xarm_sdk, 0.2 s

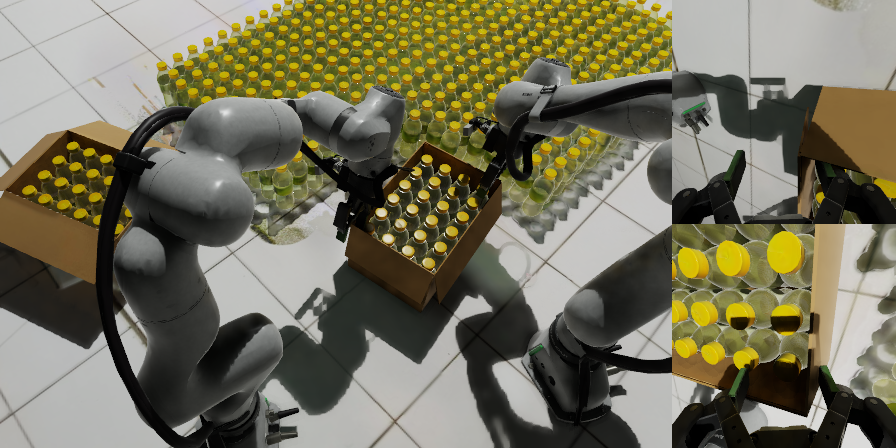R 395 -298 177, -22 28 -93, 65 -67 -36, 80. L 316 70 197, -33 26 -91, 60 -69 -42, 79. Camera -321 247 1191, 55 -12 -82, -19 -98 2
right.set_servo_cartesian([395.4, -298.5, 177.3, -158.8, -1.9, 43.2])
right.set_gripper_position(753)
left.set_servo_cartesian([316.3, 69.7, 197.2, -155.3, 4.2, 42.9])
left.set_gripper_position(743)

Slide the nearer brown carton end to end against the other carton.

right.set_servo_cartesian([370.9, -274.3, 177.0, -155.6, -0.4, 43.0])
right.set_gripper_position(744)
left.set_servo_cartesian([341.0, 97.1, 198.6, -154.4, 1.0, 42.8])
left.set_gripper_position(748)
